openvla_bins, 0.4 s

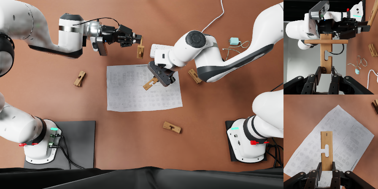R 78 -82 1001, -31 31 90, -65 -76 4, 27. L -14 -252 923, 99 16 -4, -2 36 93, 27. Camera 1102, 1 -33 -94

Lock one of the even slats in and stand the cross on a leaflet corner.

124 113 127 110 133 182 0 128 128 128 128 128 128 1
